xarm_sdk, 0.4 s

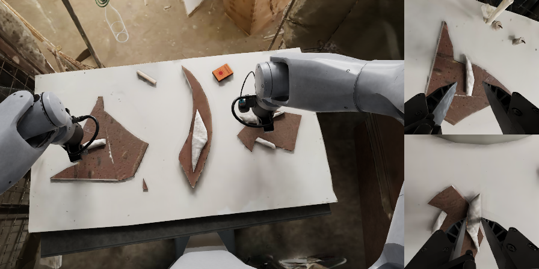R 398 -179 21, -2 1 -100, 100 7 -2, 29. L 347 319 47, -1 0 -100, 96 29 -1, 53. Camera 149 3 847, 24 -2 -97, -6 -100 0
right.set_servo_cartesian([397.6, -178.6, 21.2, -178.8, -0.6, 93.9])
right.set_gripper_position(311)
left.set_servo_cartesian([347.3, 319.2, 47.0, -179.3, -0.4, 106.6])
left.set_gripper_position(574)

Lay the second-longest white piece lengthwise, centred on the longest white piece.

right.set_servo_cartesian([398.6, -179.3, 49.0, -178.9, -0.5, 94.0])
right.set_gripper_position(0)
left.set_servo_cartesian([347.3, 319.2, 47.0, -179.2, -0.3, 106.8])
left.set_gripper_position(588)
